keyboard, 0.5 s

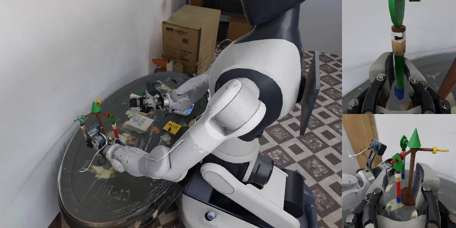R -186 660 742, -95 -8 -29, -29 0 96, 39. L -407 776 685, -82 -10 56, 56 -1 83, 13. Camera 958, 0 69 72, 100 0 0

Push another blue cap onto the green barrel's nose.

L> d1 x13
